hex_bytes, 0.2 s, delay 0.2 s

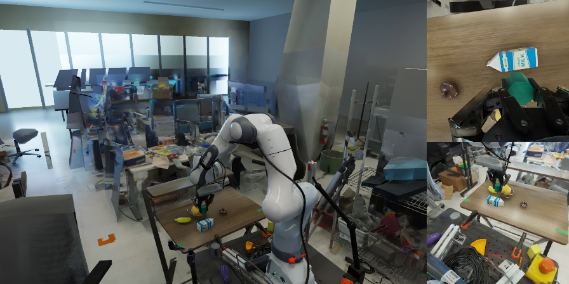R -57 838 1296, 2 100 -2, -89 1 -46, 38. Camera 920, 0 31 95, 100 0 0

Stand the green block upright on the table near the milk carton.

82B9018058047FC7CAFFF
